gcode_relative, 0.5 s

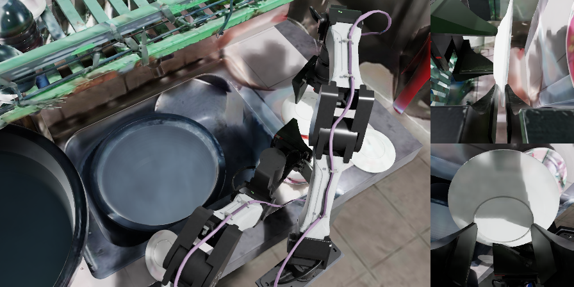R 275 -485 139, 0 0 -100, -96 -27 0, 67. L 260 -418 123, 27 -96 -1, 0 1 -100, 9. Camera -121 109 1017, 43 -32 -85, -59 -80 0

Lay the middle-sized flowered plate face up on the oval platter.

T1 G91 G1 X0.0 Y-0.6 Z-0.4 A0.3 B-0.1 C-0.2 S41.3
T2 G91 G1 X0.4 Y-0.4 Z-1.7 A0.2 B-0.1 C0.1 S0.0
